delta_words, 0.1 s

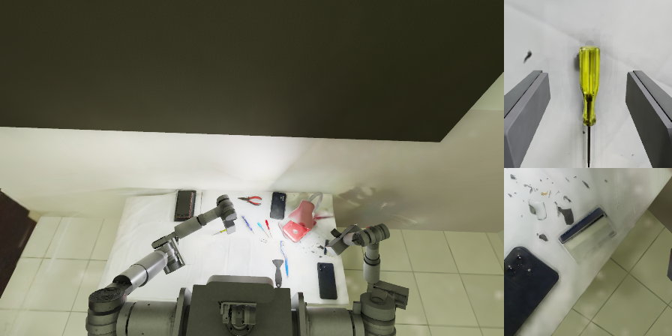R 409 1238 447, -2 95 32, 78 -18 59, 80. L -107 1385 578, 1 100 1, 40 1 -92, 37. Camera 1435, 1 82 57, 100 -2 0

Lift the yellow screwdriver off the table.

R right 0 L right 1 down 17 tipaway 0 close 1
